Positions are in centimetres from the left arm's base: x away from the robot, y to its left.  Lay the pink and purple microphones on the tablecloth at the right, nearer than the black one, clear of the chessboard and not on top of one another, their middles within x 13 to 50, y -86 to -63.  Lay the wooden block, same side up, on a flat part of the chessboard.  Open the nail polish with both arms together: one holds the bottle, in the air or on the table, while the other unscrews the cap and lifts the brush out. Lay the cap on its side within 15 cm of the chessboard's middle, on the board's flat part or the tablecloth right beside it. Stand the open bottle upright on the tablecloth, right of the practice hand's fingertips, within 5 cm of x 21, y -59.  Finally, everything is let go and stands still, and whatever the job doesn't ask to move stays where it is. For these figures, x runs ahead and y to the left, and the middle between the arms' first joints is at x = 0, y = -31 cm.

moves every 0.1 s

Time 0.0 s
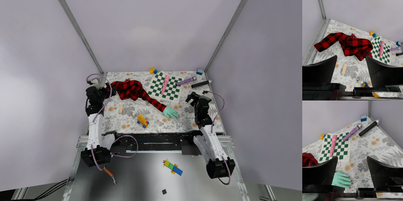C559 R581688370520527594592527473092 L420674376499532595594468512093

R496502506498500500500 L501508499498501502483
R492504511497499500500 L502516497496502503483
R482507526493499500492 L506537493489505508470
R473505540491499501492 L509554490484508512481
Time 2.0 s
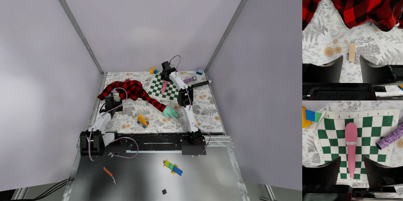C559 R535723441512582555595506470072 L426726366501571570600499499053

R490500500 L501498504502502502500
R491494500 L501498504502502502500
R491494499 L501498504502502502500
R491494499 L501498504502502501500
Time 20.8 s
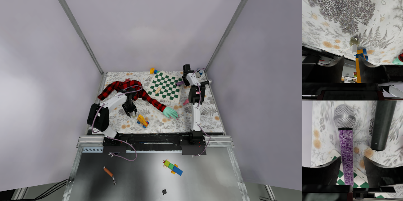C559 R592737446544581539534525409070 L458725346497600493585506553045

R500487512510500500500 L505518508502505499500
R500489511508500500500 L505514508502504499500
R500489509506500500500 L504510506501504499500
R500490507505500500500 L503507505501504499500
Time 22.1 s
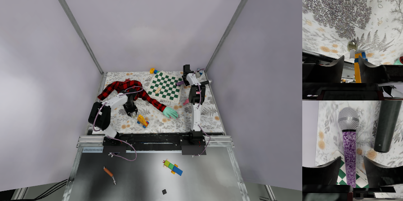C559 R592736448544579543534530411070 L459729348498600495586505550045

R500491503 L502501501
R500491502 L501501500
R500492502
R500492501
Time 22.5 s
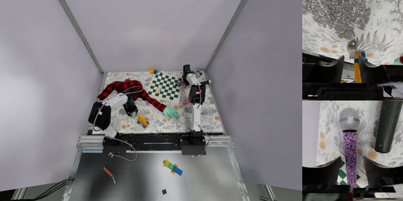C559 R592736449544578544534531411070 L459729348498600496587504550045

R500492501
R500492501
R500492501
R500492501
R500492501
R500492501
R500492501
R500492501
R500492501
R500493501
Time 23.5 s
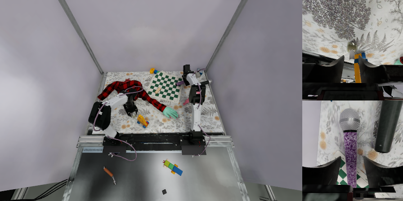C559 R592736449544578544534531411070 L459729348498600495587504550045

R500494501
R500495500
R500495500500500501460 L500500500500500500460
R500495500500500501460 L500500500500500500460
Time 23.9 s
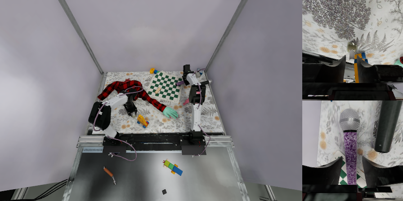C559 R592735449544578545534531411047 L459729348498600495587504550024

R500494501501500501460 L500500500500500500466
R500495500500500500467 L500499500500500500486
R500496500500500500467 L500499500500500500486
R500496500500500500467 L500499500500500500486
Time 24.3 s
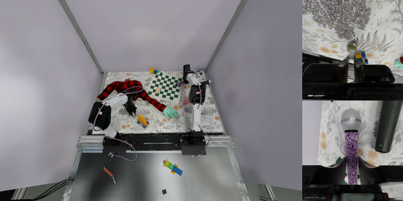C559 R592735449544578545534531411034 L459729348498600495587504550015

R500491500 L500495500
R500487500 L500491500
R500475499 L503479502500503500490
R500463499 L506468505501505500490
R503447492501498500490 L515456513503514499490
R507435487502497501490 L523451518505523499490
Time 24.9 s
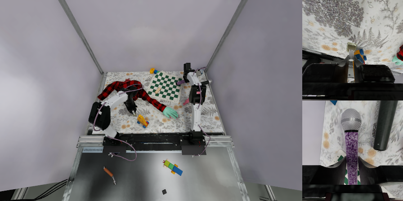C559 R592729448544578544534531411034 L462722351498600497589503545015

R514435468501494500490 L533457522505536500490
R520438453500492500490 L538465524505544501490
R527456436499488500490 L542476527505550502490
R534466435501487500490 L542482529507554502490
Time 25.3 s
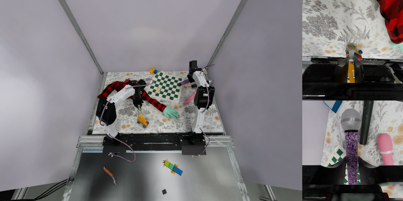C559 R596712431541579545538530413034 L475713359500600502600500505015

R534481435503484500490 L542483531508555502490
R532488438504482500490 L542482532509556501490
R529499442505481500490 L538481532509553501490
R527505446505480500490 L534481529509549501490
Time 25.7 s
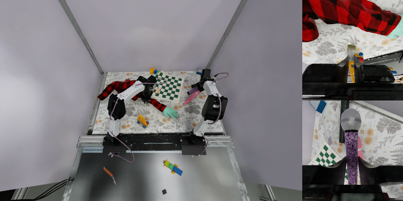C559 R609711405536580547545529416034 L489711369504600508590500456015

R523519455505481499490 L523483520507539501490
R520530462505481499490 L516484514505530501490
R514540476505483499490 L507487507503519501490
R510544488506485499490 L503489504502511501490
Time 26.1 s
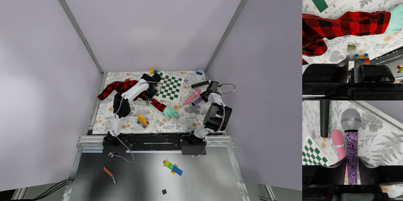C559 R615722387530582549553529420034 L493709374505599511574503433015

R506537503507488498490 L502491501502506500490
R504529513508490497490 L502491500502503499490
R505520519508492497490 L504491502503502499490
R505518518506494498490 L504491502502501499490
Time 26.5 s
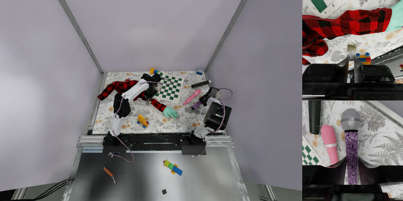C559 R615732386528580554558531425034 L493709374505599510572504431015

R504514514504495499490 L504491502502501498490
R504510511503496500490 L504491502503501498490
R503508509503496500490 L504491502503501498490
R502507508502497500490 L504491502503501498490
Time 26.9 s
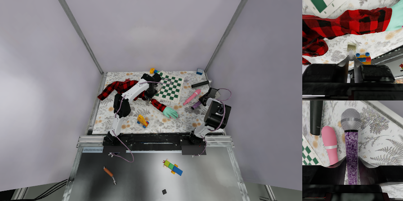C559 R616733387528578556559532426034 L493709374504599510572504430015

R501508506501497500490 L504491502503501498490
R501508506500497501490 L504491502503501498490
R502508505500497501490 L504491502503501498490
R501508505500497501490 L504491502503500498490
R502508505500497501490 L504491502503500498490
R502507505500497501490 L504491502503500498490
R502507505500497501490 L503492503503500498490
R501507505500497501490 L503492503503500498490
R501507505500497501490 L503492503502500498490
R502507505500497501490 L503492503
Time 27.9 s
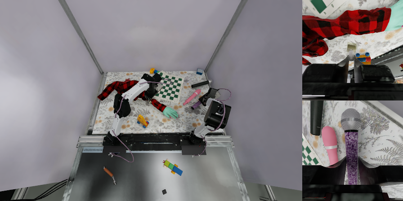C559 R616733387528578557559532426034 L493709374505599510571504430015

R502507505 L502492503
R502507505500497501490 L501494501
R501507505500497501490 L500496500
R501507505500497501490 L500496500
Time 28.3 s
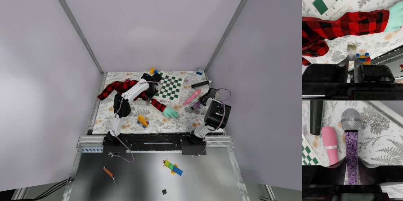C559 R615734387527578556560532427034 L494708374506599511571504430015

R501506505 L500496500
R501503506 L500496500
R502503506 L500496500
R502503506 L500496500
R502503505 L500496500
R502502505 L500496500
R502502505 L501496500
R502502506 L500496500
R501502505 L501496500
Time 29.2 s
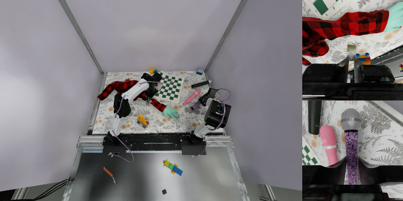C559 R615734387527578556560532427034 L494708374506599511571504430015

R501502506 L500498500
R502502505 L500498500
R502502505501498500525 L500498500
R502502505501498500525
R502502505501498500524 L500498500
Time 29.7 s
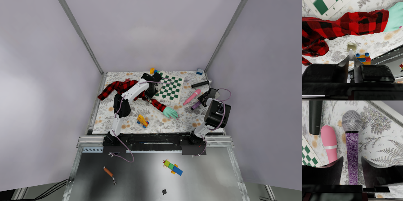C559 R615734388527578557560532427057 L494708374506599511571504430015

R501503504
R501504503
R501504503 L500498500
R501504503
R501500503
R500495503
R497484500500497500500
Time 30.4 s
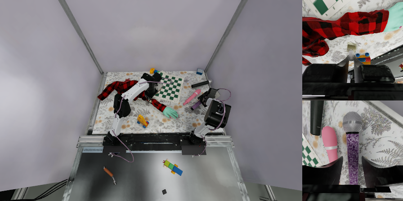C559 R616734388527577557560533427058 L494708374506599511571504430015

R494474497501496499500
R481463487504492497500
R469457479507488494500
R448466467508482492500
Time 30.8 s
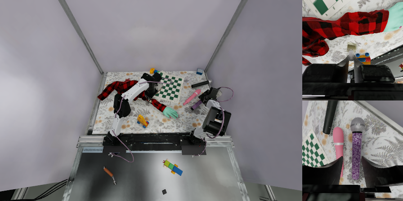C559 R612721385529570565565535433058 L494708374506599511571504430015

R430480456507478490500
R420493457507475489495
R417498462508474487495
R418501472509475485495
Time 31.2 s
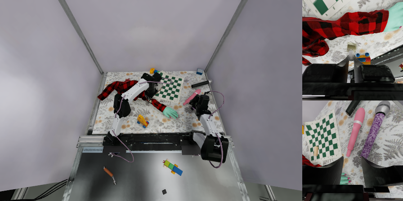C559 R584714372515556581584536460054 L494707374506599511571504430015

R419505477510477483500
R421506481510480482500
R425503485513483482500
R428497489517486483500
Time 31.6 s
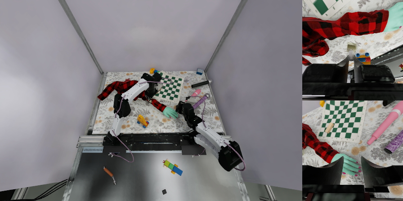C559 R553715363493546588597523496053 L494707374506599511571504430015

R429493492520487484500
R427491497521487485500
R425487501522486486500
R422482511523485488500
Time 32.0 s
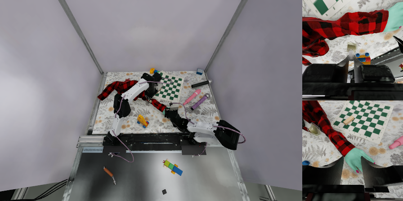C559 R529721357480537591598502520053 L494707374506599512571504430015

R415473518524484491500
R414462527523484496500
R416462528522483497500
R436468522517486498500
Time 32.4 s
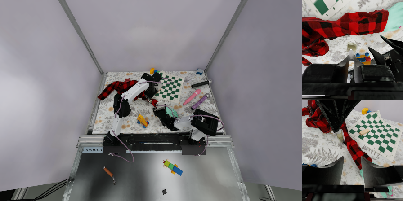C559 R507717363469524592593488535053 L494707374506599512571504430015

R450477515513487497500
R468484507508491498500
R478489504505494499500
R484493502503496500500
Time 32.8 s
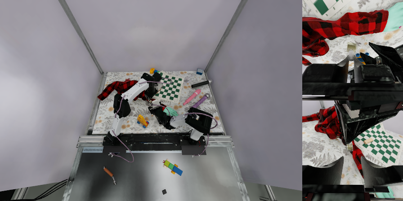C559 R500713366463517591590484539053 L494707374506599512571504430015

R487496501502496500500
R487497501502497500500
R487498500501497500500
R488499500501497500500
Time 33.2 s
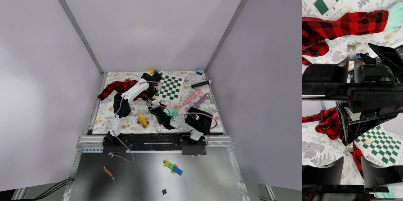C559 R499713366463517591590483540053 L494707374506599512571504430015

R488499500
R488499500501497500500
R488499500
R488499500
R488499500
R488499500
R490499500
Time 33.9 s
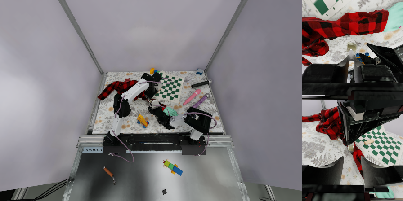C559 R499713366462517591590483540053 L494707374506599512571504430015

R491498500
R491498500
R492498500
R492498500
R492498500
R492498500
R492498500
R493498500
R495499500
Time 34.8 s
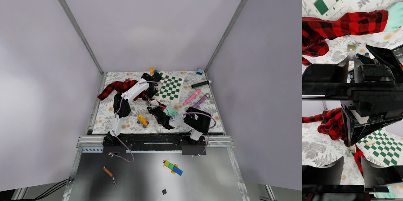C559 R497712366461516591589483542053 L494707374506599512571504430015

R498500500
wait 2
R498500503
R498500505
R496501511
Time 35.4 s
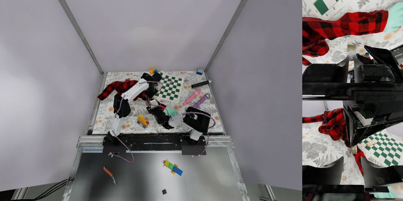C559 R496712366460516590589483543053 L494707374506599512571504430015

R496501516
R496502521
R497502524
R497502521
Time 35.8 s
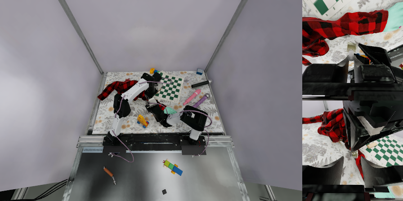C559 R493713371460516590589483543053 L494707374506599512571504430015

R496501518
R498501513
R499500511
R501500508
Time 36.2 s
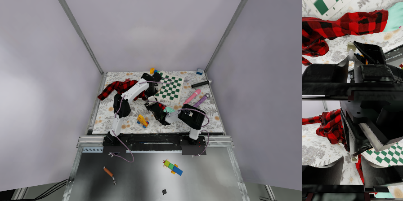C559 R492714374459516590589483543053 L494707374506599512571504430015

R502499506
R503499505
R504499504
R504500504
R504500504
R504500505
R505499505
R505500505
R504500504
R504500504
R504500504
R505500505
R505500505
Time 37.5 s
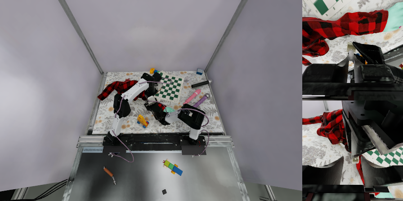C559 R491714374459516590588483544053 L494707374506599512571504430015

R504500504
R503500503
R503500503
R503500503
R503500503
R503500503
R503500503
R503500503
R502500502
R502500502
R502500502
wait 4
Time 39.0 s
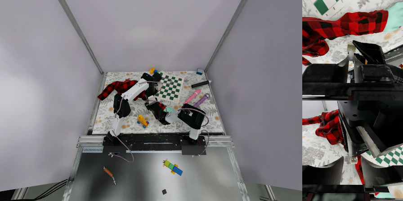C559 R492714375460516590589483543053 L494707374506599512571504430015

R501500500500500499460
R500500500500500499460
R500500500500500499460
R499500499500500500482
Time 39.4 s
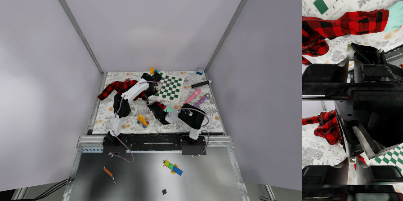C559 R492714376460516590589482542019 L493707374506599511571504430015

R500500500500500500482
R500500499500500500482
L501500501500494499490
L501500501499489498490
L501500501498475497490
L501500500496462495490
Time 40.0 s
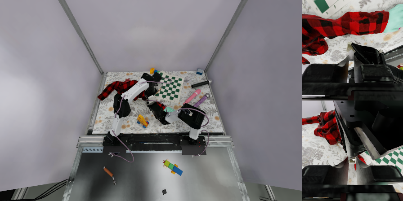C559 R492714376460516590589482542019 L493707374505599512576504436015

L502500500494446492490
L501500500493435490490
L501501499492428489490
L501501499491425489490
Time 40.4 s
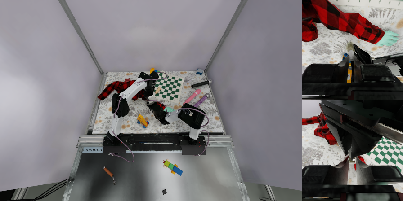C559 R492713376460516590589482542019 L494707374506599510599495485015

L501501499491424489490
L501501498490423489490
L501501498490423489490
L501501498490423489490
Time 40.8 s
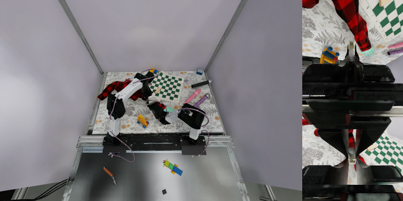C559 R492713376460515590589482542019 L494706374509599510585487551015

L500500498490428490490
L500500497490433491490
R500502500 L499495497491446493490
R500502500 L498492497492457495490
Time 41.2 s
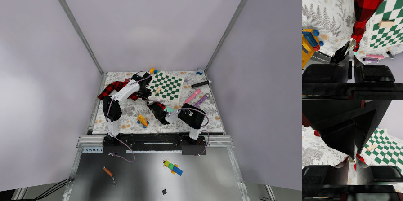C559 R492713376460515590589482542019 L495703374512599510542485590015

R500504500 L495487497494471498490
R500505500 L492484494495482500490
R501506500 L492481494496489501490
R501507501 L492479494497493502490
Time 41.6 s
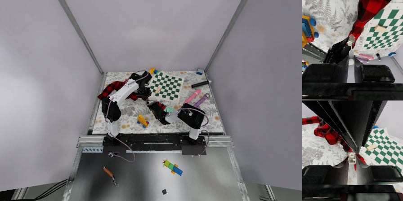C559 R492713376460515591589483542019 L495697374514598511525486596015

R501506501 L492485493497495502490
R502510500 L492490492497497503490
R502511500 L492499491495498503490
R502509500 L493502493496498503490
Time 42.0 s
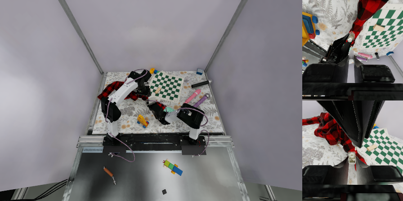C559 R492714376460515591589483542019 L494693373514599510524487596015

R502506500 L494502495497498503490
R502505500 L495503496497498503490
R502505500 L495503496497498503490
R502505500 L495503496498498503490
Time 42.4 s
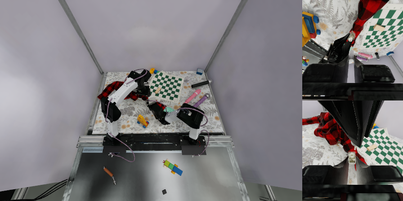C559 R492714376460515590589483542019 L494693373513599510524487596015

R502505500 L496505497498498502490
R502505500 L496505497498498502490
R502504500 L495505498498497502490
R502503500 L496505498498498502490
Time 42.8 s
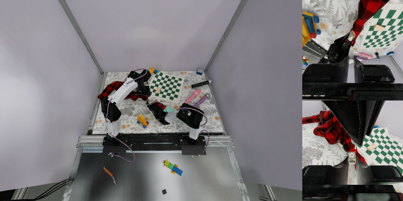C559 R492715376460516590589482542019 L494693373513599510524487596015

R502501500 L495505498498498503490
L496505497498498502490
L496505497498498503490
L496505497498498503490
L495505498498498503490
L495505498498497503490
L495505498498497503490
L495505498498498503490
L495505498498498502490
